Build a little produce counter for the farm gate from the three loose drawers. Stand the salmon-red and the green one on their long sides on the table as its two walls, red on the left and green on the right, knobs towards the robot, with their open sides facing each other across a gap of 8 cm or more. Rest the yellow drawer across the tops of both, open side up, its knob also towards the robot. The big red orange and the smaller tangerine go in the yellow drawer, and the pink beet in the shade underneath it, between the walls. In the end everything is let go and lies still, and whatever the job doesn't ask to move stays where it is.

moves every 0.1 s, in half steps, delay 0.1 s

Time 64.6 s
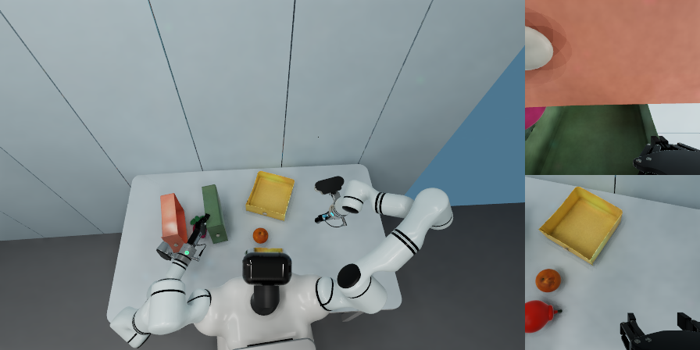C559 R559783370494597524597500525062e603675327 L443796381539503592499400504002e406752271

L502510501
L503508499
L503502499500500500528
L503500499500500500528
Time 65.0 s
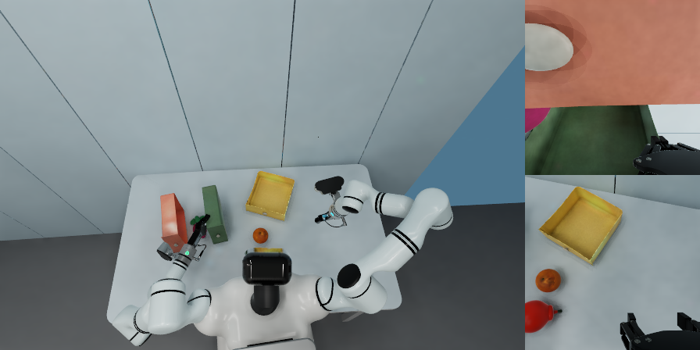C559 R559783370494597524597500525062e603675327 L443797381539503592499400504004e407753272

L500502500500500500522
L498504499497498501505
hold
L497502498
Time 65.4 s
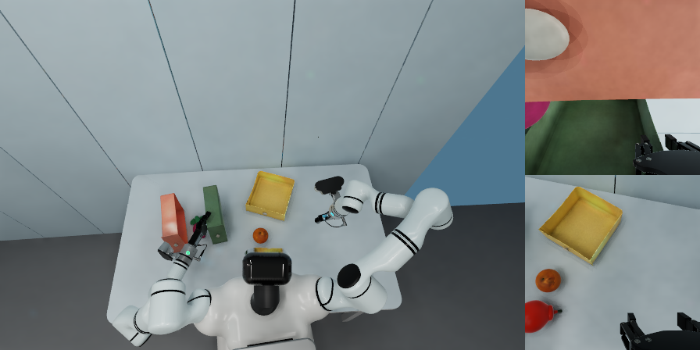C559 R559783370494597524597500525062e603675327 L444797381539503592498400504029e407753271

L496504500
hold
hold
hold
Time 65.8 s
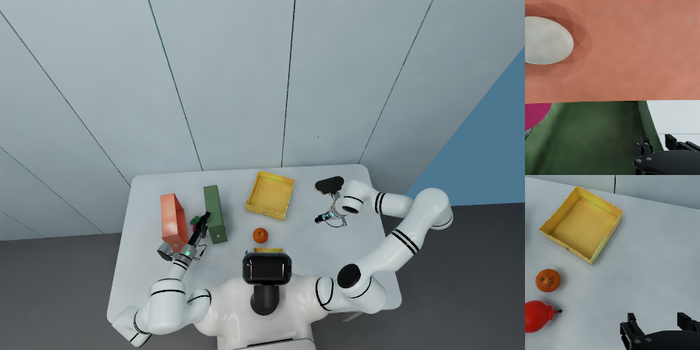C559 R559783370494597524597500525062e603675327 L443797381539503592499400504029e407752271

hold
hold
R486514515504506500500 L476500490
R474530529509512501500 L454500480
R461540535510510499500 L443504467496502507500
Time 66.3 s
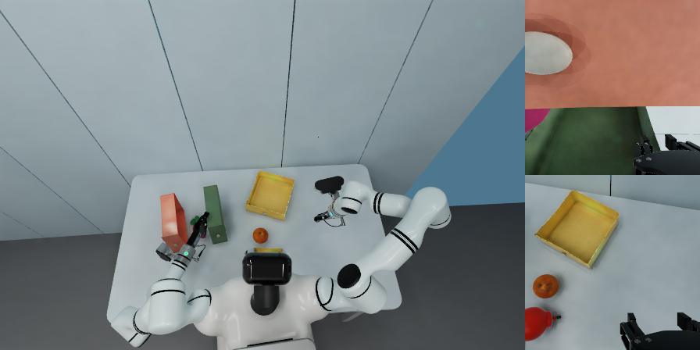C559 R558785372495596526598500521062e602678329 L440797380539503592498400504029e406751270

R456544539512512500500 L447504460493504512500
R453544540512512500500e467576553 L459508451485506521500
R453546537513512498500e463582548 L472512444478508529500
R455550534512514500500 L479514441476508533500
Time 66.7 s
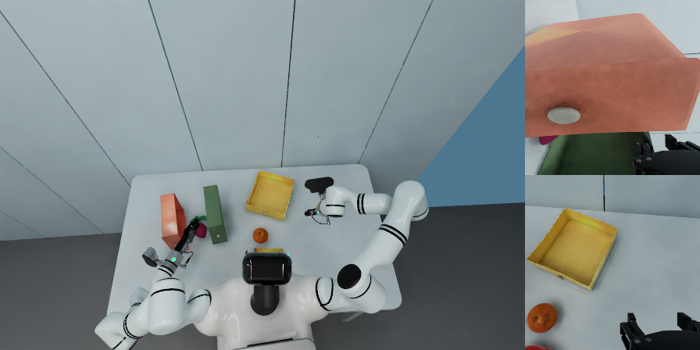C559 R551792381499593536600498509062e595689339 L432798372541514590509401511029e399743265

R454552531510512499500 L478518443476508533500
R454548536512514500478 L477516445476510533500
R453546537513514501478 L473516447476510533500
R451546536512514500486e442580517 L466514452478510534500
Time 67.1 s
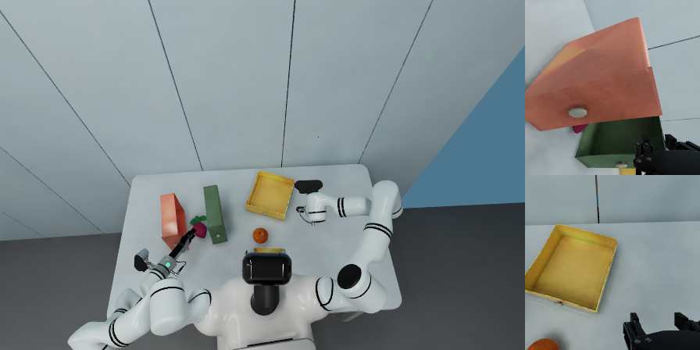C559 R543802389504590544600497497049e586703346 L428800362541537584532408525029e391729257

R453546537513516498500e438582510 L461514456478510534500
R453550533512516500500 L452512463480510535500
R454550531512516500500 L447512464480510535500
R463534524509510501500 L440510467480512535500
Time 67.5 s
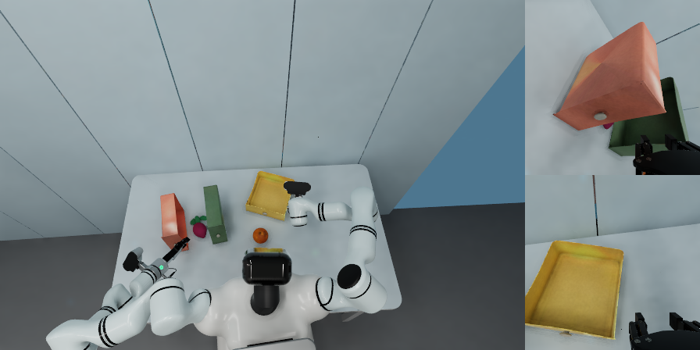C559 R536810398510585552599498484041e574717349 L420802354535557574554423534029e385714257

R471522513506504501500 L437508470480512535500
R482516510504506500500 L435506473482514536500
R484514511505506499500e475530492 L437508473482514536500
R483514513505504499500e476532490 L437506473480512535500
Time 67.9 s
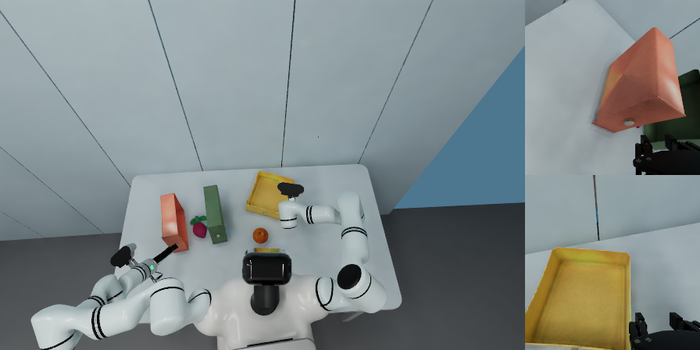C559 R531815402513582555598499479041e566723348 L408805347525574562573443539029e381700264

R485518510504506500500 L439504474481512533500
R489520507502506501500 L437502473481514533500
R486520508502504501500 L440502472481514533500
R490510506 L462496489491508520500
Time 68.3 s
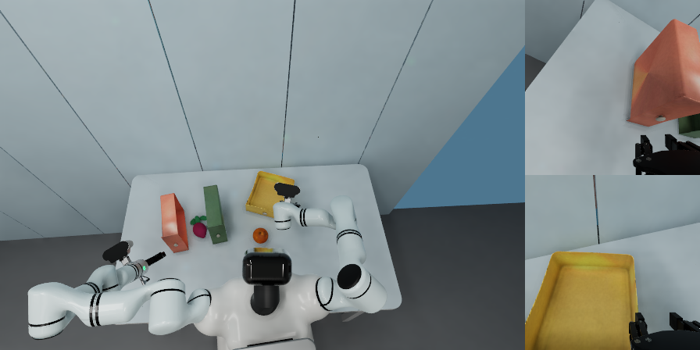C559 R529818404516581557597499475041e561728347 L396807340511587548587468538029e380688273

R489510503 L469496493493508517500
R491510507503502499500 L466502483487508518500
R491510507 L464500486488508521500
R492506502 L481496501496506511500
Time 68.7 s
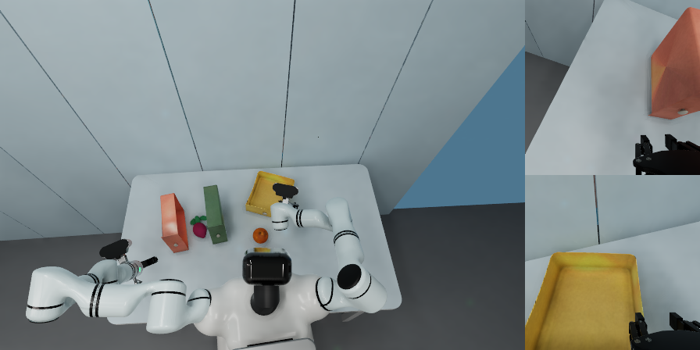C559 R528820405517580558596499473041e559729346 L388807336501592540592483536029e381682280

R494506503 L486498496497504510500
R495506504502500501500 L482500492494504510500
R495506504e495514493 L483500493494504510500
R496504502 L487498499496504507500
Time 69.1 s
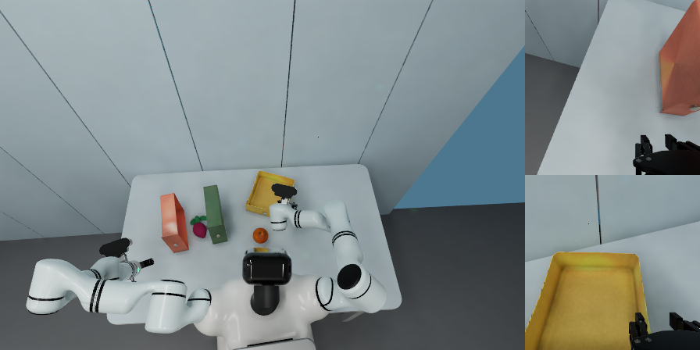C559 R526821406516579559596500473041e557730345 L385807334495593536594492533029e382680283

R500506500501502498500 L490500497497504505500
R500506500 L488500497497502505500
R497504501 L489500496496502507500
R497502501 L490498497496502507500
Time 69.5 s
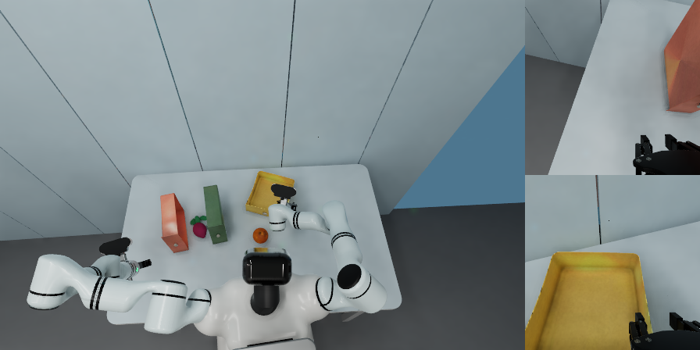C559 R526822406517579559596500472041e556732345 L382807333492594534595497532029e382679285

R496502502 L494498499
R496502502 L496500500e499502495
hold
L498502496
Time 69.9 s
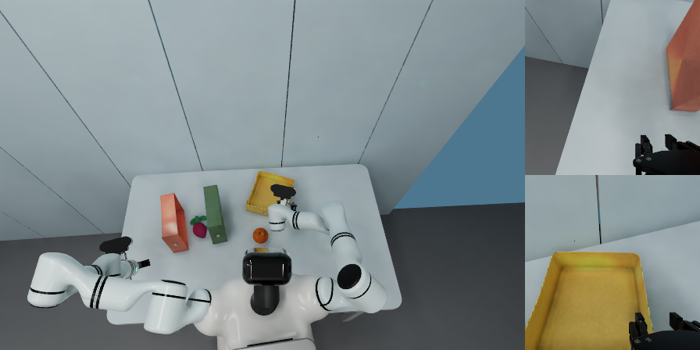C559 R526822406517579559596500472041e556732344 L381807333490594533595500530029e382679286

hold
hold
hold
hold
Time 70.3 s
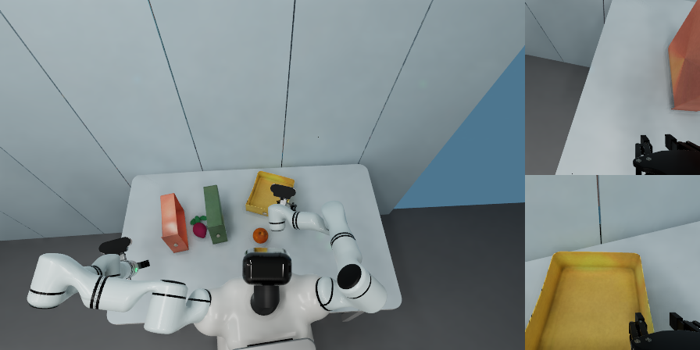C559 R526822406517579559596500472041e555732344 L381807332490594533595500531029e382679286

hold
R500506500
R500512500502502501500
R501516498
R502518497
R504518498
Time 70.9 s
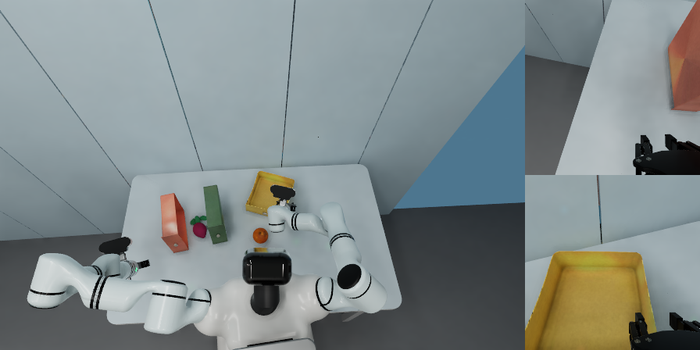C559 R526824407517578560596500472041e555733344 L381807332490594533595499531029e382679286

R503518499
R501514498
R501514498499502502482
R501516498499502502482
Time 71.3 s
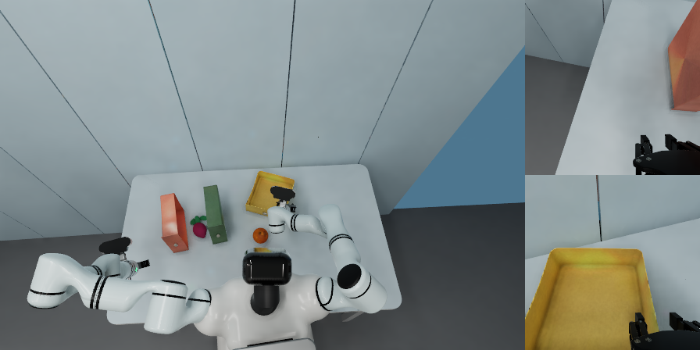C559 R526827407517578560596500472038e553735343 L381807332490594533595499531029e382679286

R504518498498502499488
R504518498
R501518498
R500516500
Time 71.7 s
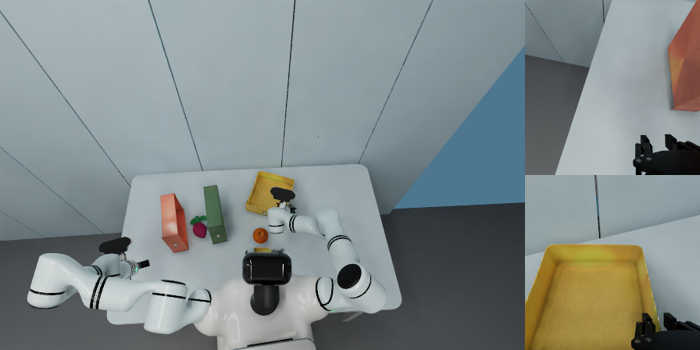C559 R526830407518579559596500471023e552736342 L381807332490594533595499531029e382679286

R501516498
R501518498
R502516497
R502512497500500500478
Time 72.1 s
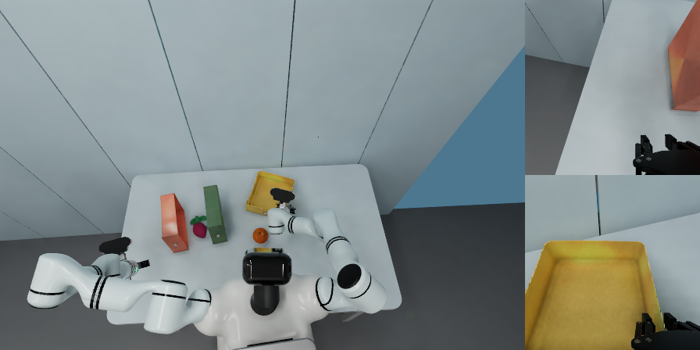C559 R526833408518579559596500471023e550737341 L381807332490594533595499531029e382679286

R503510499500500500478
R503506499499502502488
R502504497
R503504495
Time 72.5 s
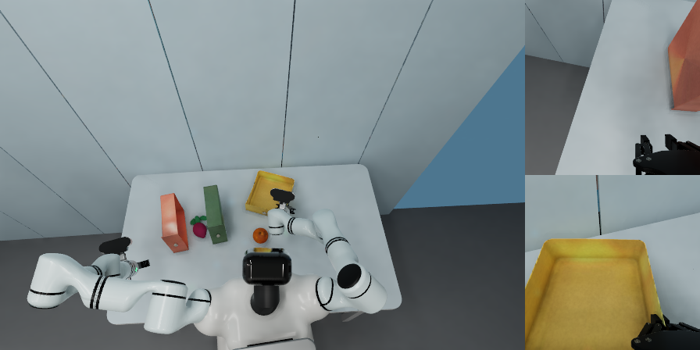C559 R526833408517578560596501471002e550738340 L381807332490594533595499531029e382679286

R503504495
R503504495
R503504495
R503504495
R503504495
R503478495
R502450497
R488416500501494505500
R474392505504490514500
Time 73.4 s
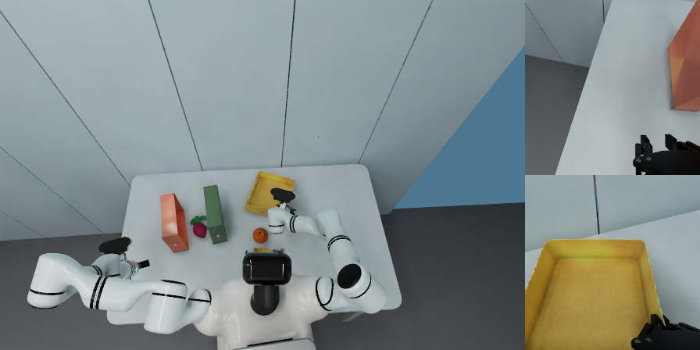C559 R525828405516580558596501471002e554735342 L381807332490594533595499531029e382679286

R461386500506486522500
R456388500507484527500e576460512
R445398491505482524500e554470506
R443406487504482516500
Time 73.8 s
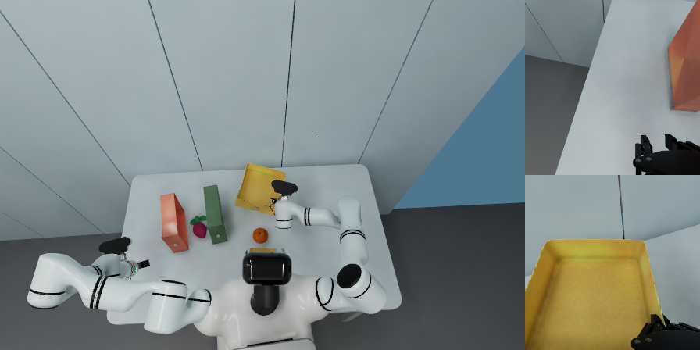C559 R515808403497580559597517481002e566726347 L381807332490594533595499531029e382679286

R462446489504490509500
R486476504503496502500
R503494506
R500492507
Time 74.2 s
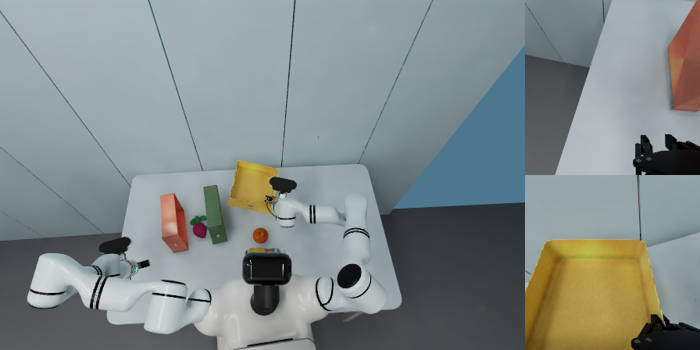C559 R509799401489580559597522488002e569723348 L381807332490594533595499531029e382679286

R498492508
R498492508
R499494506
R501498503
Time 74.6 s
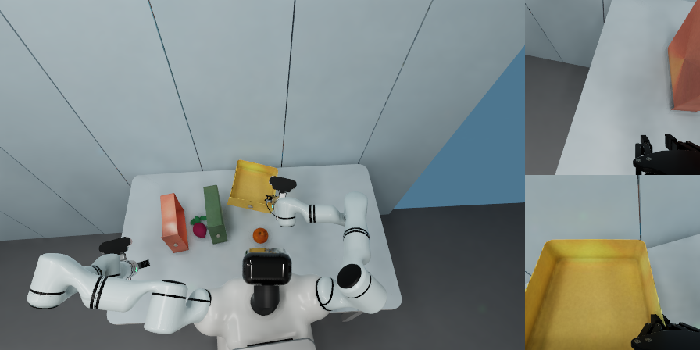C559 R509799401489579560597522488002e569723348 L381807332490594533595499531029e382679286

hold
hold
hold
R476482490501496503500
R450464482501490503500
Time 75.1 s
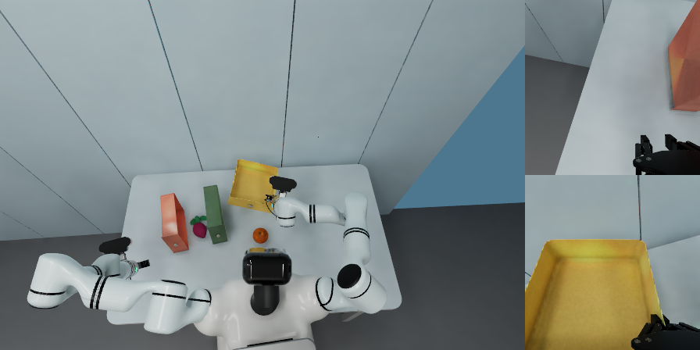C559 R509798402489579560597522488002e568722348 L381807332490594533595499531029e382679286

R433458477500486500500
R434466475499486497500
R434472475500488496500
R434474475500488493500
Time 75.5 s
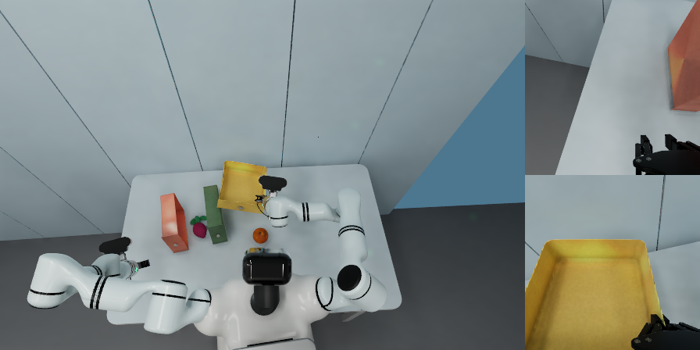C559 R498791398485579559597522495002e562719350 L381807332490594533595499531029e382679286

R431478476500488493500
R430480477501488494500e432496497
R430484477502488492500
R429486475502488492500
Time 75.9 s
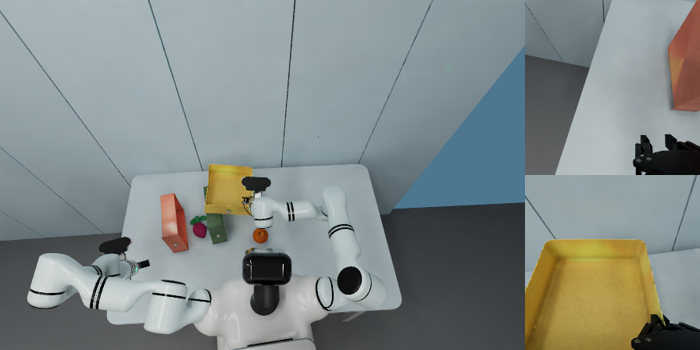C559 R485786394484579559598517503002e549717350 L381807332490594533595499531029e382679286

R428486476501488491500
R430488477501490491500
R429488479502490492500
R426490475503488490500
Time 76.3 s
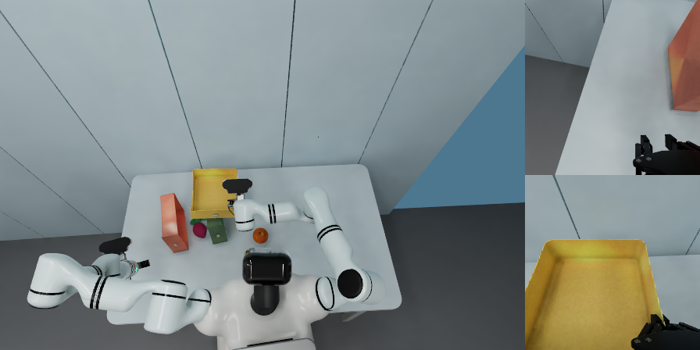C559 R472784391485580558599511510002e535714348 L381807332490594533595499531029e382679286

R426490475503490490500
R431492476501490491500
R455496483500492496500
R461496487502494497500
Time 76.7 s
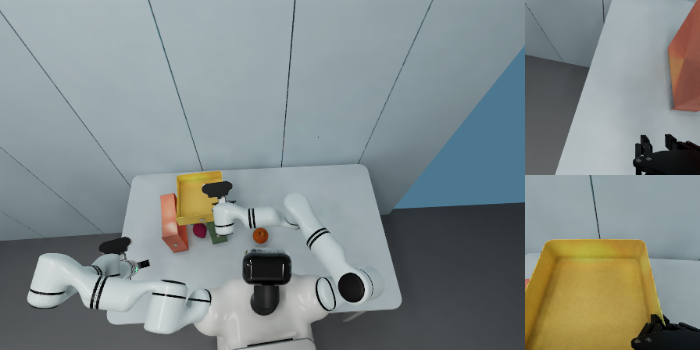C559 R459782387486580559598505517002e522711342 L381807332490594533595499531029e382679286

R465498489501494494500
R460496486500494496500e459476471
R470498487e466476475
R475500492501496498500
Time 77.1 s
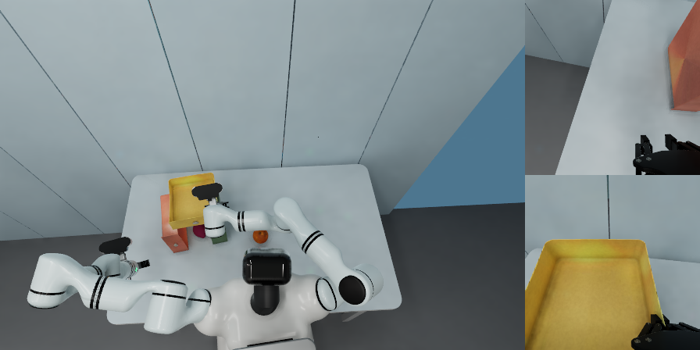C559 R452781385486580559598502520002e515709337 L381807332490594533595499531029e382679286

R482508494
R488512493499498497500
R488512493
R485512494501498498500
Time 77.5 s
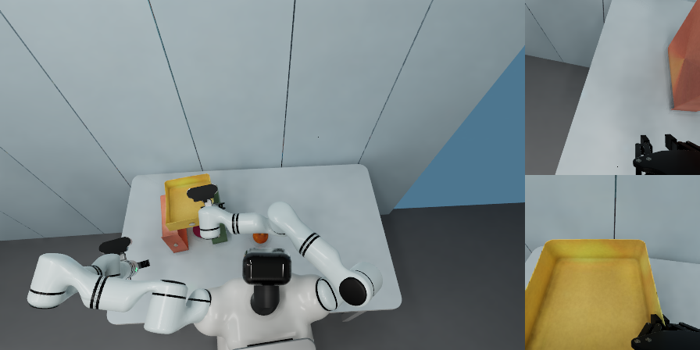C559 R449782385486580559598501521002e512708334 L381807332490594533595499531029e382679286

R486512492
R490508494e486490487
R496504495e491488492
hold
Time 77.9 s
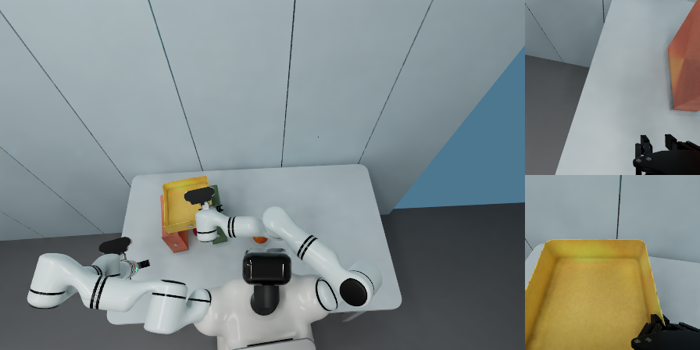C559 R447784383486580559597500522002e509708331 L381807332490594533595499531029e382679286

hold
hold
hold
R500506500
R498510499498498499500
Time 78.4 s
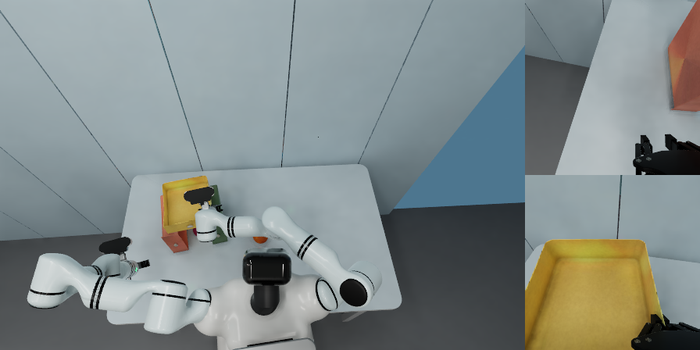C559 R447784384486580559597500522002e509707331 L381807332490594533595499531029e382679286

R499516497
R501516498
R503512499500500500529
R503506502500500500529
